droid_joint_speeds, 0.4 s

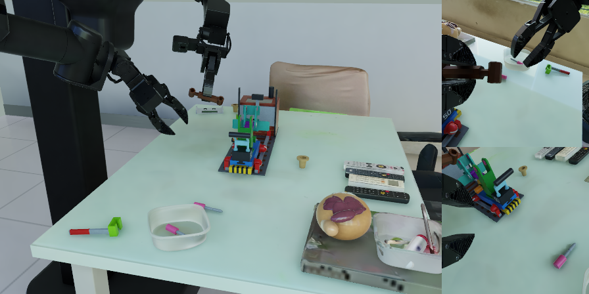R joints 33 -76 22 -148 -139 -18 -29, 234 -123 196, 35 53 -77, -66 -44 -60, 38. L joints -63 72 -101 -133 -28 -4 -19, 269 31 242, 14 -76 -63, -36 56 -75, 20. Camera 648 -1114 556, -26 89 -37, 96 28 0

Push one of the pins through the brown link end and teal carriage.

[-0.40, 0.15, 0.24, 0.28, 0.52, 0.41, -0.40, 0.64, -0.25, -0.12, 0.05, 0.39, -0.30, -0.74, 0.03, 1.00]
